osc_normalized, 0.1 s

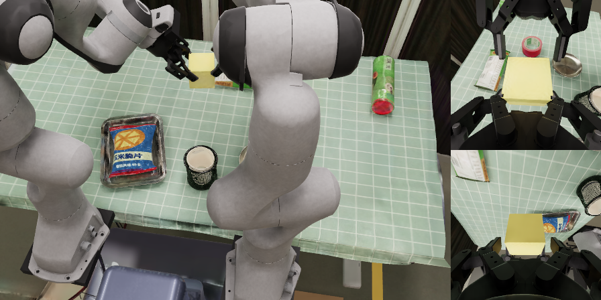R 454 -27 240, -14 64 -76, -98 -22 -1, 85. L 443 31 215, 14 -63 -76, -97 -23 1, 61. Camera -462 -258 1155, 56 13 -82, 21 -98 0

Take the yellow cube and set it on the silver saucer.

[-0.002, 0.010, -0.015, 0.000, 0.000, 0.000, -0.99, 0.000, 0.000, 0.000, 0.000, 0.000, 0.000, -0.41]
